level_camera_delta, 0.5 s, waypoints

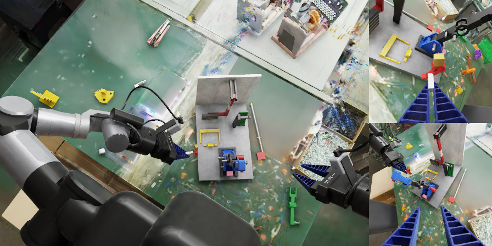R 322 825 103, -61 63 48, 75 28 60, 40. L 9 1008 180, 80 59 -11, 27 -52 -81, 9. Camera 1130, 0 96 28, 100 0 0

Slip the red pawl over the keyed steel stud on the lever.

R500500500500500500501 L566511478521520477491
